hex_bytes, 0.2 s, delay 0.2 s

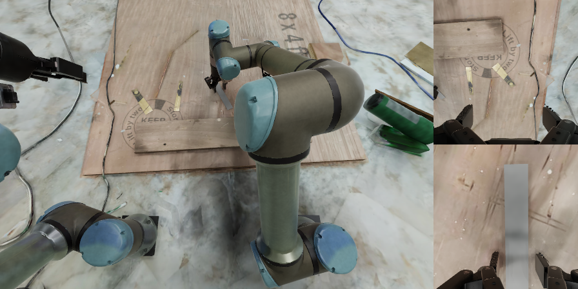R 8 759 592, 0 100 0, -91 0 -42, 48. L -366 357 311, -2 89 45, -100 -3 2, 88. Camera 775, -1 93 36, 100 1 0

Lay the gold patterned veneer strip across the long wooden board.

7EE803804800800800849800800800800800800000
